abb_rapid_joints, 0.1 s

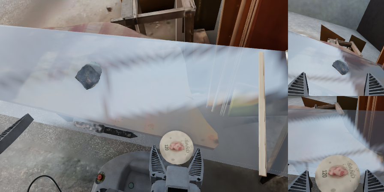R joints -107 -29 -16 -149 36 -48 -39, 397 -124 15, 78 10 -62, 13 -99 0, 108. L joints 141 -18 -10 -167 -18 31 -10, 354 265 161, 93 2 -37, 14 -94 32, 119. Camera 287 -126 544, 43 21 -88, 23 -97 -12
T_ROB_R: MoveAbsJ [-107.0,-28.8,-16.5,-149.4,35.8,-47.5,-39.1], vmax, fine, tool0;
T_ROB_R: g_MoveTo 108.4;
T_ROB_L: MoveAbsJ [141.1,-18.1,-9.7,-166.5,-17.5,30.7,-10.3], vmax, fine, tool0;
T_ROB_L: g_MoveTo 118.8;

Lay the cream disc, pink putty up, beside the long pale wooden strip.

T_ROB_R: MoveAbsJ [-106.9,-28.9,-16.8,-149.3,35.8,-47.4,-39.3], vmax, fine, tool0;
T_ROB_R: g_MoveTo 72.3;
